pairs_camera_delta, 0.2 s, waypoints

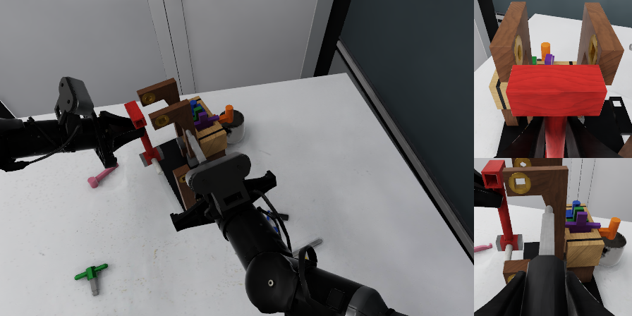R -46 28 483, -41 -47 78, 90 -37 24, 26. L -200 -59 570, 79 -17 59, 52 69 -50, 16. Camera 646, 0 -58 -81

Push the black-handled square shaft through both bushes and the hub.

R: position x=-15 y=-6 z=-10 rotation rx=+0.3 ry=-2.4 rz=-1.3 grip=-26 | L: position x=+0 y=+0 z=+0 grip=-16
